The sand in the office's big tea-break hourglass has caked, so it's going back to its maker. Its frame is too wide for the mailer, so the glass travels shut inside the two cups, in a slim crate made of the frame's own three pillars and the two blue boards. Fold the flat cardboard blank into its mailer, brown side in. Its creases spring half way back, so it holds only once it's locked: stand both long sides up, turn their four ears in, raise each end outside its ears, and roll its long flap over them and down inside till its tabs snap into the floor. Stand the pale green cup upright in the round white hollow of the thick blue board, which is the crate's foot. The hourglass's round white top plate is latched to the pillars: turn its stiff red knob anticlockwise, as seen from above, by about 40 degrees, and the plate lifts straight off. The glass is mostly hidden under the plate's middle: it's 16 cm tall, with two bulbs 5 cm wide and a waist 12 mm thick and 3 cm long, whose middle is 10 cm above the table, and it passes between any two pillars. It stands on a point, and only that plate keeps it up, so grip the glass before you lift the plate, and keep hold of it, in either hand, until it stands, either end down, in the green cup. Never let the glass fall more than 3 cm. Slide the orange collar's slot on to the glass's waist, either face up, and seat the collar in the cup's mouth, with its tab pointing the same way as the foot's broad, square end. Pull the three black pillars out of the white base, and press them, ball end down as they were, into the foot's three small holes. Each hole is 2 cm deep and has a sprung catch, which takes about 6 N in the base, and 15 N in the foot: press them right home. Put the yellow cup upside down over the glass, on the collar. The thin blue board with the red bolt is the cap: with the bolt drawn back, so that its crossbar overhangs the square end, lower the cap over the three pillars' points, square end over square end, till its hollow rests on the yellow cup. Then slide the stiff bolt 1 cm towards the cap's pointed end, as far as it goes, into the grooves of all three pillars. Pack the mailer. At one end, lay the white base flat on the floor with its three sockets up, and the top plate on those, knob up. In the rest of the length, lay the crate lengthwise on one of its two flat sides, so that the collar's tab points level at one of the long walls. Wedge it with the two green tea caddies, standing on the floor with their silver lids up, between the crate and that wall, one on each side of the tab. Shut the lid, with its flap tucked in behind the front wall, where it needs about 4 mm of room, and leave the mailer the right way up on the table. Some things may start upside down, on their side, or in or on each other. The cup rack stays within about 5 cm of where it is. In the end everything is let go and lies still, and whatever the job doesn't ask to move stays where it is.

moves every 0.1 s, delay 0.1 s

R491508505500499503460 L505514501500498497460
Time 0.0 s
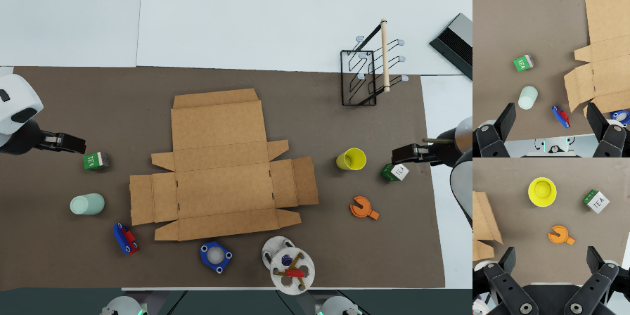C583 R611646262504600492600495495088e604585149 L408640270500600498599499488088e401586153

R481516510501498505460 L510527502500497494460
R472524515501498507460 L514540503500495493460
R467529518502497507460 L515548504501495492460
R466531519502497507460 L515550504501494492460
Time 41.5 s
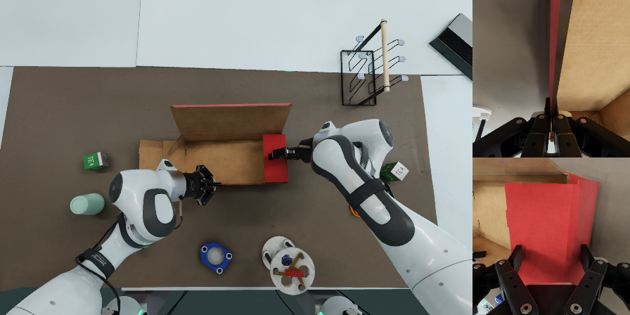C583 R541709274445583497583555504060e594596173 L492710251563578504496499600004e413590163

R503513496501503473487 L505502496497499498497
R506516497501501472476 L505502496497499498497
R506518497501501474488 L505502496497499498497
R506516500501500480489 L505502496497499498497
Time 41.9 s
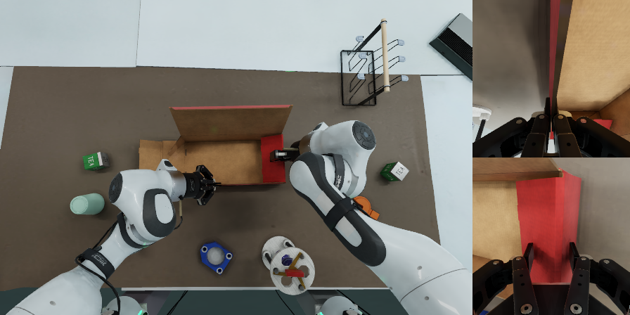C583 R543712273470595499595530503036e590595171 L492710251563578504496499600004e413590163

R503517500500500483491 L505502496497499498497
R504518502500500484491 L505502496497499498497
R505520504499500484491 L505502496497499498497
R503520504499500485500 L505502496497499498497
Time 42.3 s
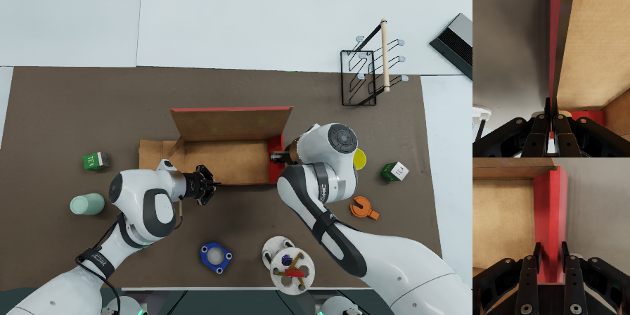C583 R544713272483599501599517503027e587596170 L492710251563578504496499600004e413590163

R502520505499500485500 L505502496497499498497
R503518507499501484500 L505502496497499498497
R505514509499501487500 L505502496497499498497
R507511510499501491500 L505502496497499498497
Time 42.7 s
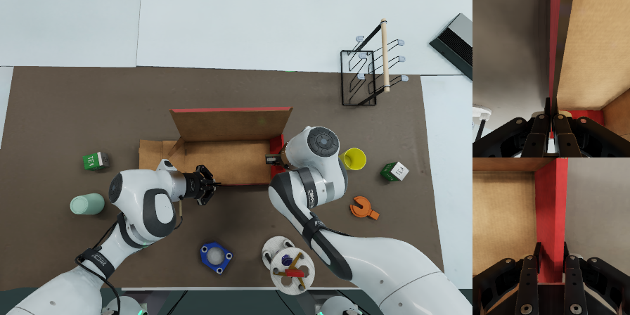C583 R544716271495600500600505503027e585596171 L492710251563578504496499600004e413590163

R507509511499501494500 L505502496497499498497
R507508511500501495500 L505502496497499498497
R507508511500500495500 L505502496497499498497
R507508511500500495500 L505502496497499498497
R507508511500500495473 L505502496497499498497
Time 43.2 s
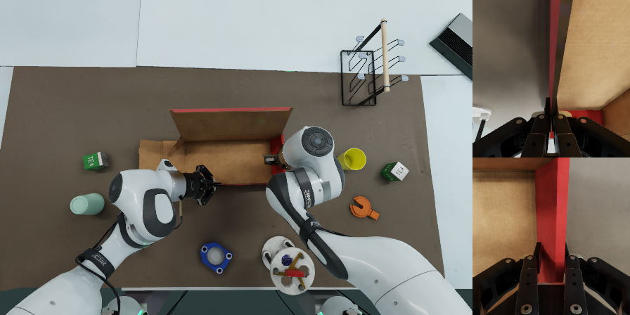C583 R544716271496600500600504503027e584597171 L492710251563578504496499600004e413590163

R507508511500500495473 L505502496497499498497
R505507511500501495474 L505502496497499498497
R500505509500501497488 L505502496497499498497
R499505508501501498490 L505502496497499498497
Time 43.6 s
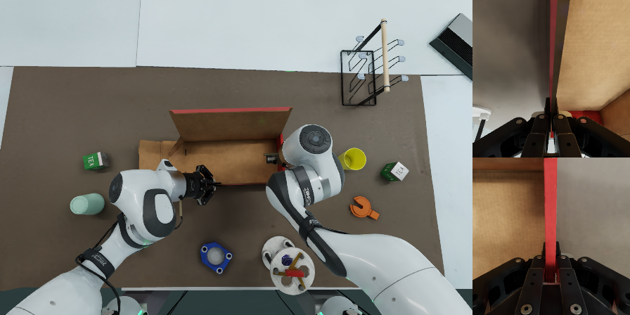C583 R546717272500600499600500503009e584598172 L492710251563578504495499600004e413590163

R499505506501501499490 L505502496497499498497
R500505504501501500490 L505502496497499498497
R500505503 L505502496497500499497
R500505503 L505502496
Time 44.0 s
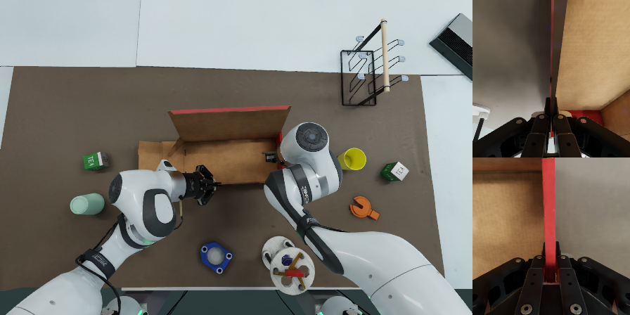C583 R546717273500600499600500503009e583598173 L492710251563577504494499600004e413590163

R500505503 L504502496
R500505503 L504502496
R500505503 L504502496
R500505503 L504502496
R500505503 L504502496
R500505503 L504502496
R500505503 L504502496
R500505503 L504502496
R500505503 L504502496
R500505503 L504502496
R500505503 L504502496
R500505503 L504502496
R500505503 L504502496
R500505503 L504502496
R500505503 L504502496
R500505503 L504502496498500499516
R500505503 L504502496498500499516
R500505503 L504502496498500499516
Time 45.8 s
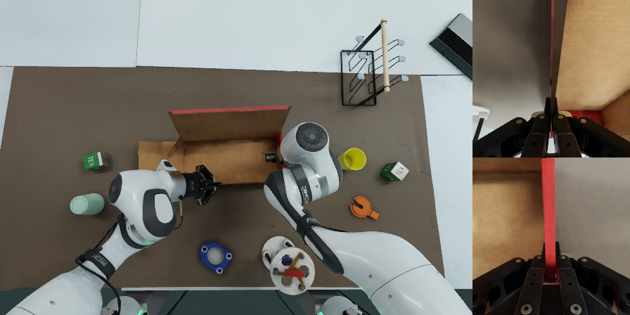C583 R546717273500600499600500503009e583599173 L492711250563577503494500600015e413590163

R500505502 L504497501499500499505
R500505501 L503492505
R500505501 L503491505
R500505501 L503491505
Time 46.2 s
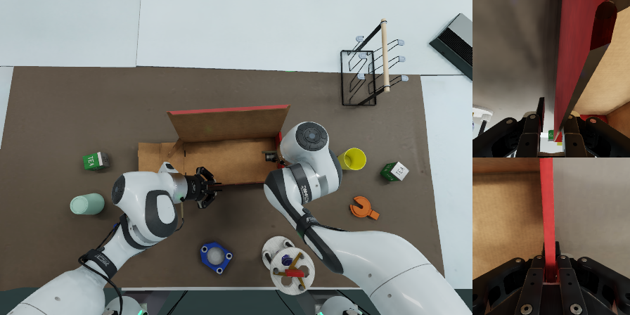C583 R546717273500600499600500503009e583599173 L493712249563577502494502600020e413591164

R500505500 L502491505
R500505500 L501493504
R500505500 L500495503
R500505500 L498498501
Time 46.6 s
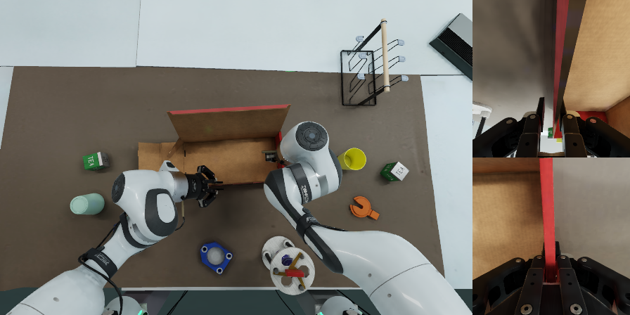C583 R546717273500600499600500502009e583599173 L494710250564577503494501600020e413591164

R500505500 L498490500
R500505500 L497482500501500500500
R500505500 L497469499
R500505500 L495459498
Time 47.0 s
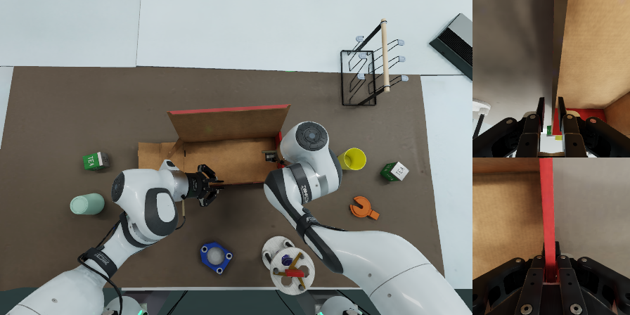C583 R546717273500600499600500502009e583599173 L495707251565576503494502600020e413590162

R500505500 L485454499506507502480
R500505500 L474453500511513504480
R500505500 L461462503514517504481
R500505500 L452472505516520504500
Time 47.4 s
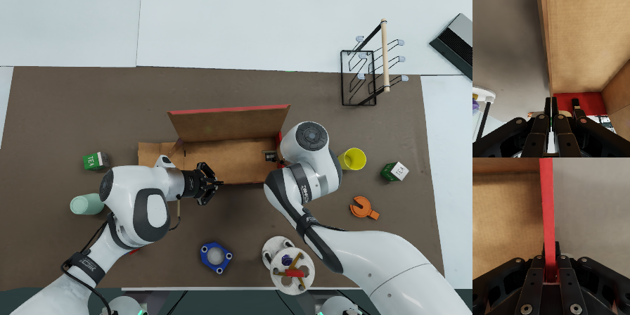C583 R546717273500600499600500502009e583599173 L492694252565576503502494600001e411587156

R500505500 L459485503512515504500
R500505500 L457493503512516504500
R500505500 L456497502513517504500
R500505500 L464499500510514504500
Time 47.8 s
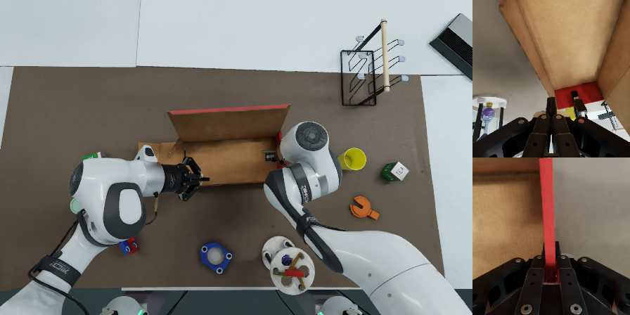C583 R546717273500600499600500502009e583599173 L481689255565576503517482597001e408586152

R500505500 L459498502511515504500
R500505500 L455497503513517504500
R500505500 L463497501511515504500
R500505500 L459497503512516504500
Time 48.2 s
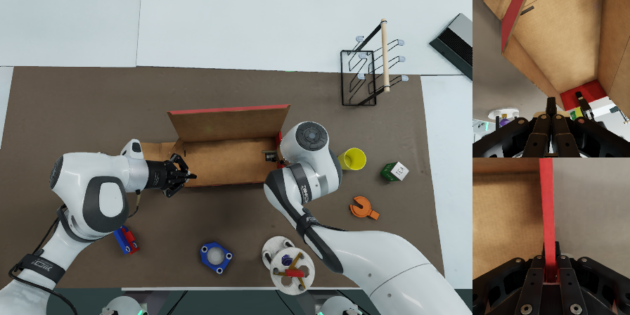C583 R546717273500600499600500502009e583599173 L471689258565576502530472591001e406586152

R500505500 L457498504513518504500
R500505500 L465499503511514504500
R500505500 L460500504511515504500
R500505500 L457502505513517504500
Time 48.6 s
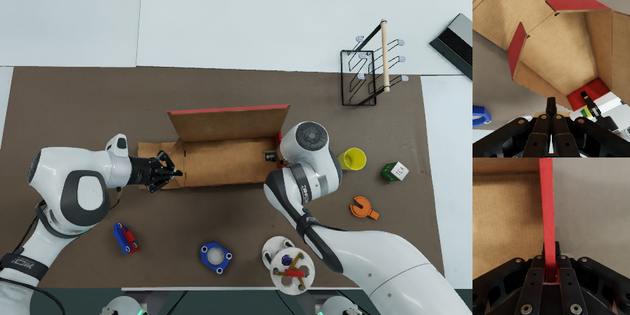C583 R546717273500600499600500502009e583599173 L461689260564577502542463583001e404586152

R500505500 L465502503511515503500
R500505500 L461504505511516503500
R500505500 L457507507512518504500
R500505500 L465507506510515504500
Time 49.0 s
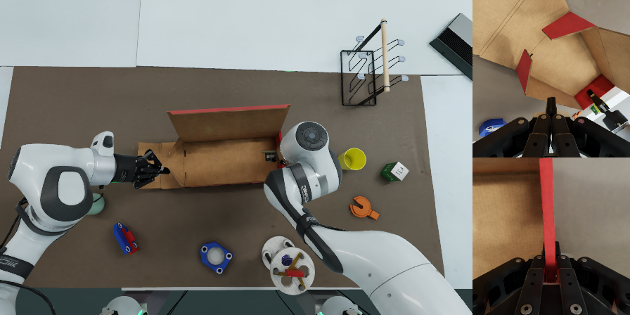C583 R546717273500600499600500502009e583599173 L451688261563577502554454571001e403586153

R500505500 L462510508511516504500
R500505500 L459514510512518504500
R500505500 L467514509509515503500
R500505500 L463517511510516503500
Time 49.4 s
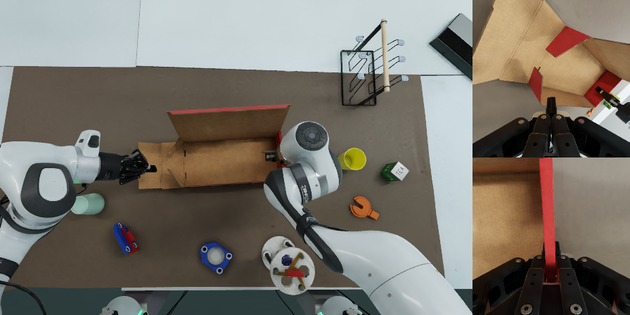C583 R546717273500600499600500502009e583599173 L441689263563578503563447557001e401586154

R500505500 L459520512511518504500
R500505500 L467517510509515504500
R500505500 L464520510509516503500
R500505500 L462524511511518504500
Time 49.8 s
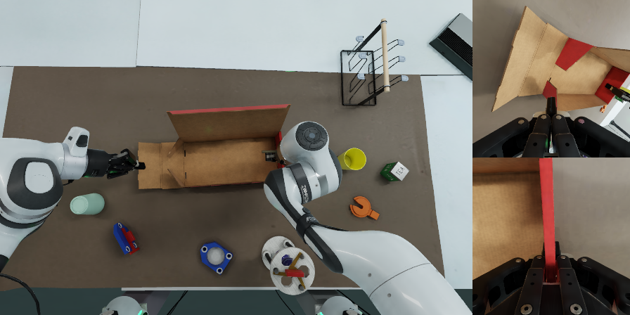C583 R546717273500600499600500502009e583599173 L432693266562579503570443542001e399587157

R500505500 L468521509509515503500
R500505499 L467527509510517503500
R500505499 L467531509511518504500
R500505499 L473528507509516503500
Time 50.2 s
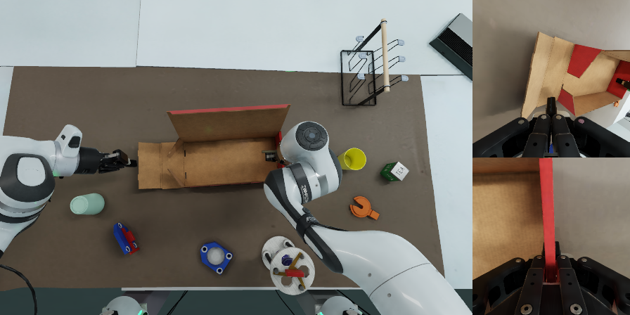C583 R546717273500600499600500502009e583599173 L423698268561579503576440525001e397589162

R500505499 L477531506510516504500
R500505499 L482532506511517504500
R500505499 L486528505509515504500
R500505499 L489527505506510504500
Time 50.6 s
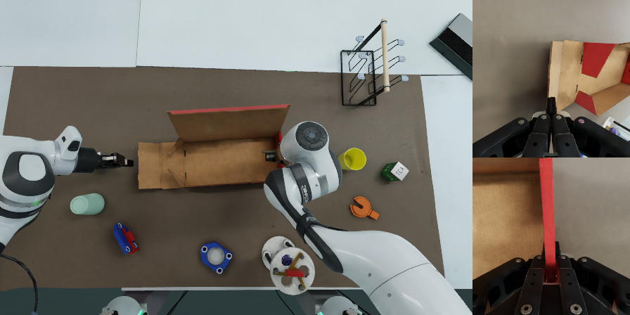C583 R546717273500600499600500502009e583599173 L419705269561579502579439508001e396591166

R500505499 L491525505504506503500
R500505499 L492524505503504503500
R500505499 L493522505502503503500
R500505499 L494519505502503503500
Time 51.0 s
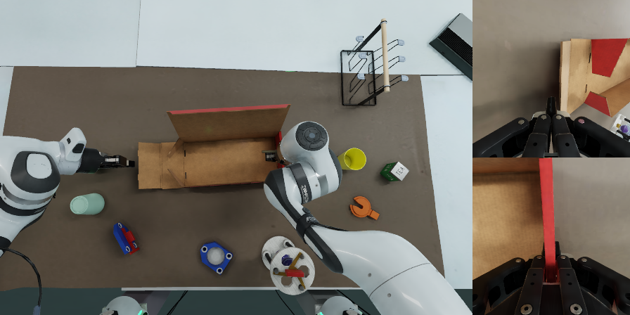C583 R546717273500600499600500502009e583599173 L418710269560580501580440505001e395592169

R500505499 L495518505502502502500
R500505499 L495517505502502502500
R500505499 L496518505502502502500
R500505499 L496516505502502502500
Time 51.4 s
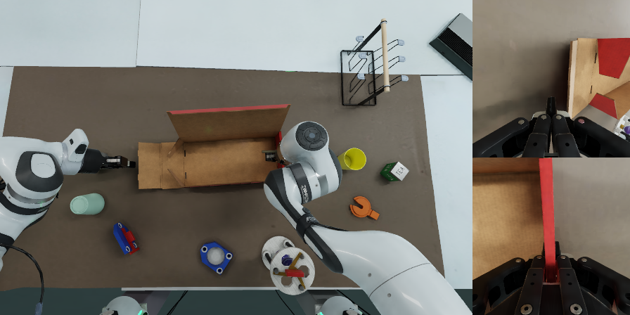C583 R546717273500600499600500502009e583599173 L418712269560580500580440505001e395593170

R500505499 L497514505503502502500
R500505499 L497511505503502502500
R500505499 L497509505503502501500
R500505499 L497508505502502501500
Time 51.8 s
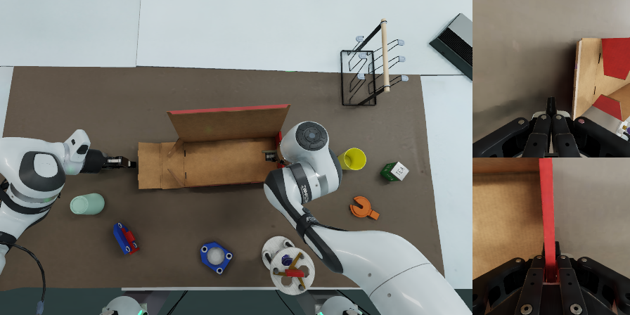C583 R546717273500600499600500502009e583599173 L417714269560580500580440504001e395593171

R500505499 L497508505
R500505499 L498508505
R500505499 L498506504
R500505499 L499503503
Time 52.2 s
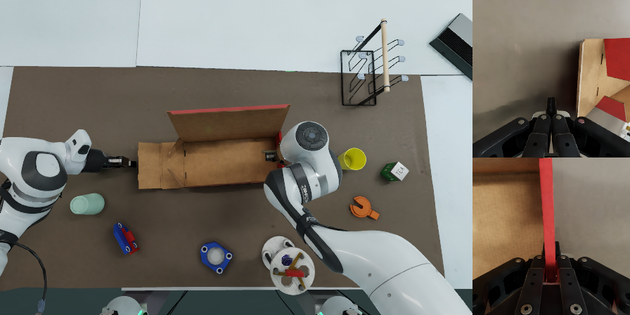C583 R546717273500600499600500502009e583599173 L417716270559581501581441502001e395594172

R500505499
R500505499
R500505499 L499498499
R500505499 L500499498
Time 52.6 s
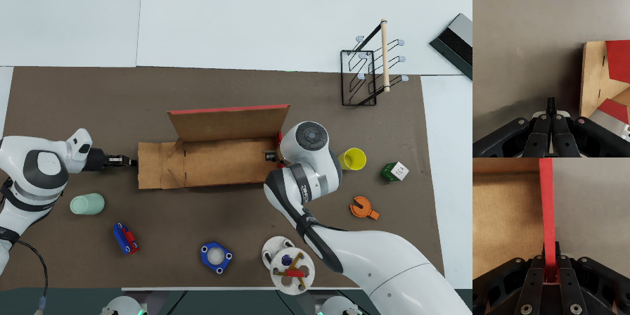C583 R546717273500600499600500502009e583599173 L417716271559581501581441502001e395594173

R500505499 L500499498
R500505499 L500499497
R500505499 L500499498
R500505499 L500499498
R500505499 L500499498
R500505499 L500499497
R500505499 L512501493500498500500
R500505499 L523503489500495500500
R500505499 L534485490500495500500
R500505499 L542465493500495500500
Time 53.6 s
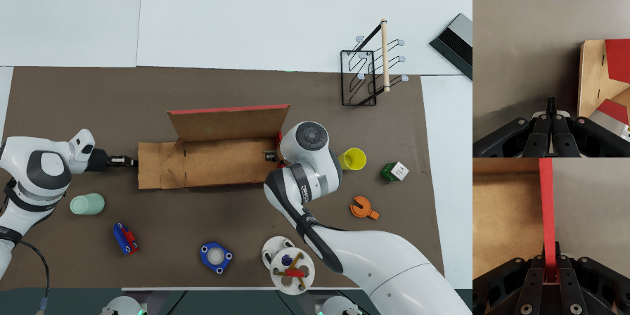C583 R546717273500600499600500502009e583599173 L421717270559581501581441502001e396594172

R500505499 L544457495501495501514
R500505499 L544459496501496501512
R500505499 L539477494501496501527
R500505499 L535496494500496501516
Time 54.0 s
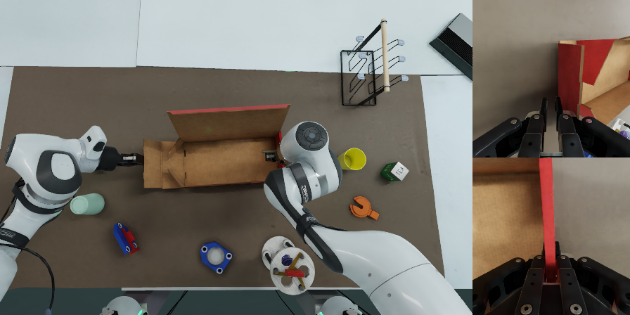C583 R546717273500600499600500502009e583599173 L434706270559581502581441502013e399591168

R500505499 L528512495500496500531
R500505499 L524520496500496500519
R500505499 L523522498499496499531
R500505499 L525522499499497499520
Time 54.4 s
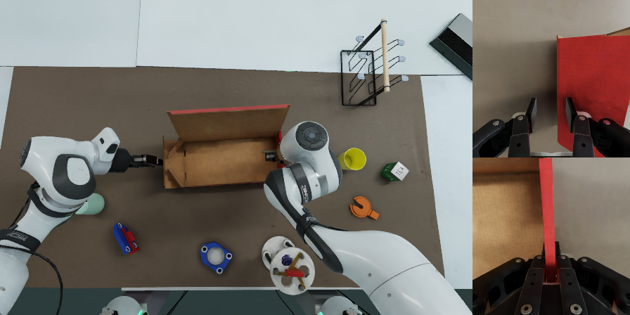C583 R546717273500600499600500502009e583599173 L440709269558582503581442503045e401591167

R500505499 L522511500499498499529
R500505499 L519500500499498499518
R500505499 L521488501499498499513
R500505499 L523479502499497499500
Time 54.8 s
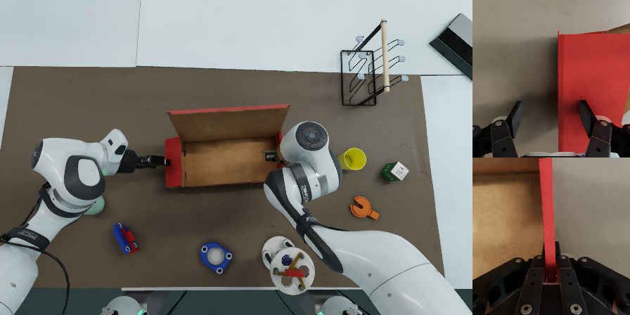C583 R546717273500600499600500502009e583599173 L445710269558581502581442503074e402591168

R500505499 L532481503499497499500
R500505499 L537485502
R500505499 L537490500
R500505499 L529495500
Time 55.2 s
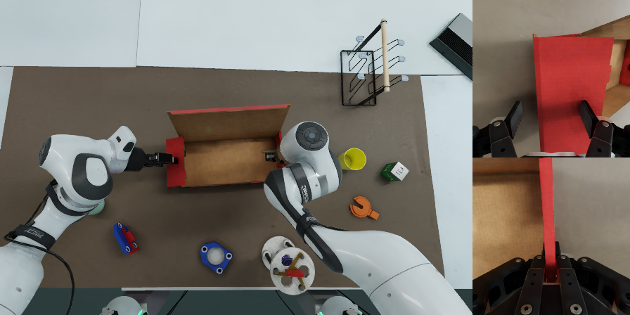C583 R546717273500600499600500502009e583599173 L454706270559581502581441503074e403591168

R500505499 L524499501
R500505499 L520502502
R500505499 L518503503500497500500
R500505499 L517504504500497500500
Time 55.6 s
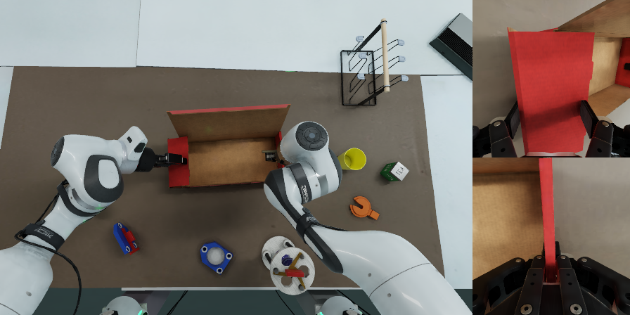C583 R546717273500600499600500502009e583599173 L459706269558581502581442503074e405591167

R500505499 L517505504500497499500
R500505499 L518506504499497499500
R500505499 L518507504499497499500
R500505499 L519507504499497499500
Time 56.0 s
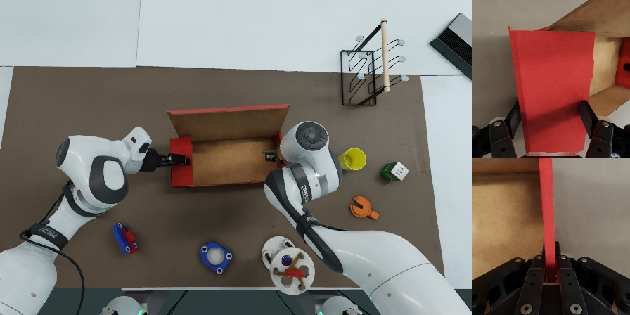C583 R546717273500600499600500502009e583599173 L462706269558582503581442502074e406592168

R500505499 L517506505499497499500
R500505499 L515505505499497498500
R500505499 L512504505499497498500
R500505499 L511504505499497498500
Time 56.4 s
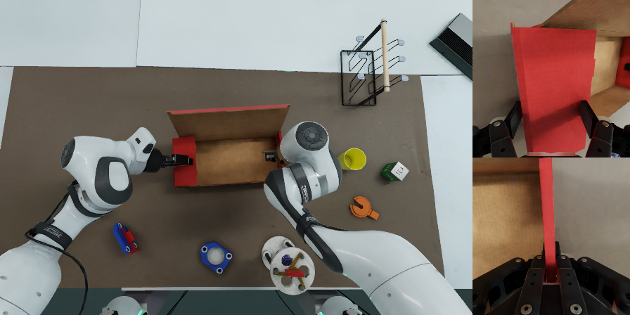C583 R546717273500600499600500502009e583599173 L463707269558582503582442502074e406592168

R500505499 L511503505499497498500
R500505499 L511503505499497498500
R500505499 L510503505499497499500
R500505499 L507503504
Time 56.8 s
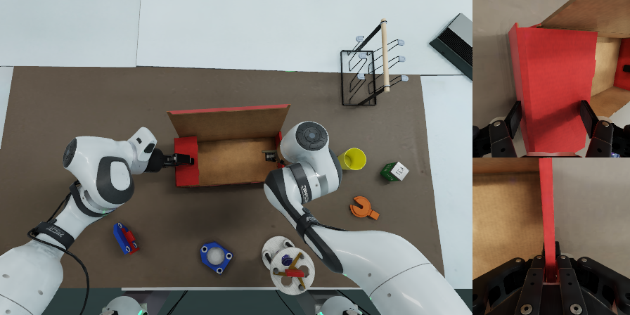C583 R546717273500600499600500502009e583599173 L465708270558581503581441504074e406592169

R500505499 L503501503
R500505499 L500500502
R500505499 L497499501
R500505499 L497499501
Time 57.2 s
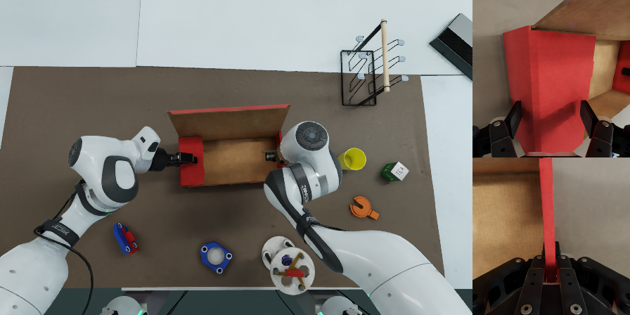C583 R546717273500600499600500502009e583599173 L467708270559581503581441505074e407593170

R500505499 L497499500
R500505499 L498499500
R500505499 L498499500
R500505499 L499499499
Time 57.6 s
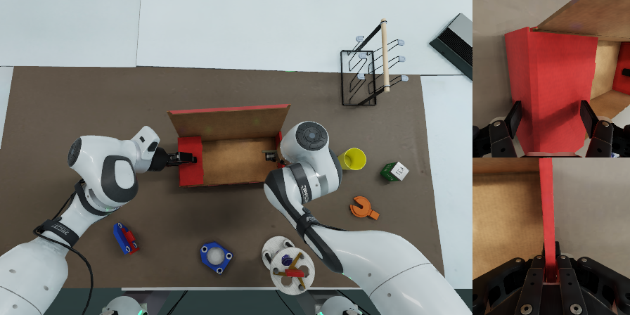C583 R546717273500600499600500502009e583599173 L466708271559581503581441506074e407593170

R500505499 L499499499
R500505499
R500505499
R500505499 L497502499500501508486
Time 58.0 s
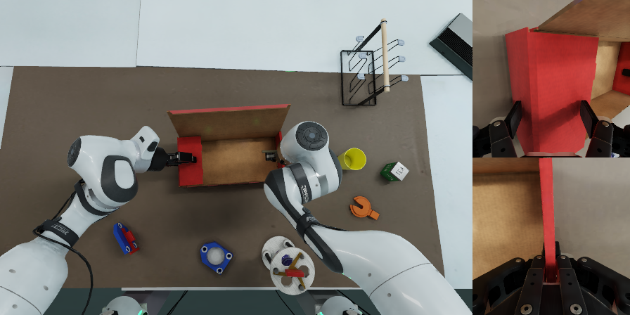C583 R546717273500600499600500502009e583599173 L466708271559581503581441506074e407593170

R500505499 L496505500499501516486
R500505499 L493509500499501523475
R500505499 L494510499499501526487
R500505499 L492515499499500527477
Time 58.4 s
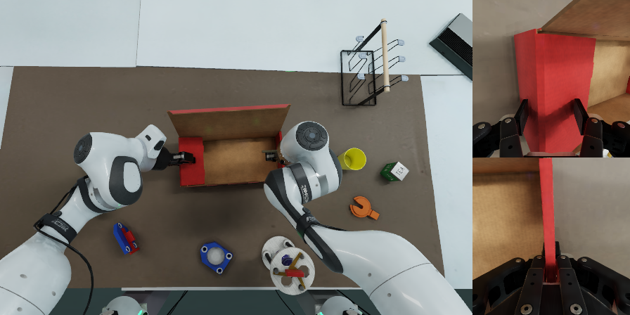C583 R546717274501600500600499502009e583599173 L464710271543590502590457506049e409593170

R499505498 L493517498498500526487
R499505498 L493516499499500519489
R498505498 L495518499498501516490
R498505498 L494520499497501515491
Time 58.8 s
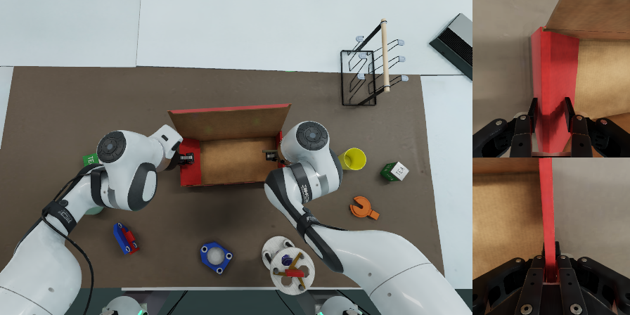C583 R546717274501600500600499502009e583599173 L463711271523597503597477507036e412593170

R498505498 L493521499497501516492
R498505498 L496520499497501515500
R498505498 L495519500497501515500
R498505498 L494517500497501515500
